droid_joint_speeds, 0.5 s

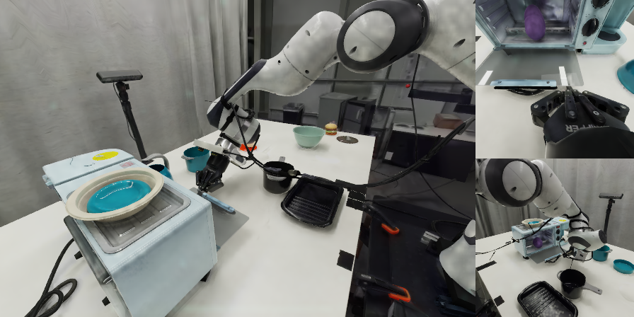R joints -5 54 1 -84 60 121 51, 707 113 18, 8 76 -65, 99 -11 0, 0. Camera 287 492 443, 49 -74 -45, -84 -54 -3

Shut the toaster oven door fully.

[0.01, 0.00, -0.02, 0.00, 0.01, -0.01, 0.00, 1.00]
